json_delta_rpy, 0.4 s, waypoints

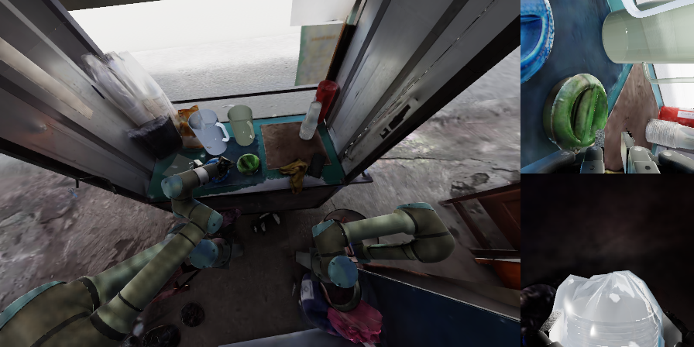R 253 -485 282, 9 53 -84, 99 -16 0, 87. L 419 232 1010, 69 -45 -57, 48 -31 82, 18. Camera 63 11 1654, 44 9 -89, 10 -99 -5

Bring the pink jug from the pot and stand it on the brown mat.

{"right": {"position": {"x": 2.3, "y": -13.0, "z": 54.4}, "rotation": {"roll": 12.7, "pitch": -2.4, "yaw": -3.8}, "grip": 0.55}, "left": {"position": {"x": 0.0, "y": 0.0, "z": 0.1}}}
